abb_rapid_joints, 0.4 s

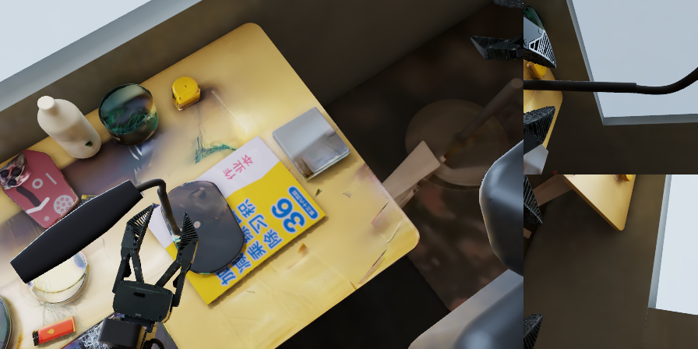R joints 14 -7 -41 -111 13 27 68, 380 -441 163, 76 31 -57, 37 -93 -1, 95. L joints 26 23 8 -94 22 -27 -49, 373 215 203, 70 -71 -2, -71 -70 -8, 48. Camera 137 202 954, 26 -18 -95, -56 -83 0
T_ROB_R: MoveAbsJ [14.4,-7.0,-41.2,-110.7,13.3,27.4,67.7], vmax, fine, tool0;
T_ROB_R: g_MoveTo 94.6;
T_ROB_L: MoveAbsJ [25.9,23.1,8.0,-93.9,21.6,-26.6,-49.1], vmax, fine, tool0;
T_ROB_L: g_MoveTo 47.9;

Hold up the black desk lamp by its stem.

T_ROB_L: MoveAbsJ [24.9,22.8,7.3,-93.9,21.2,-26.0,-48.6], vmax, fine, tool0;
T_ROB_L: g_MoveTo 47.4;
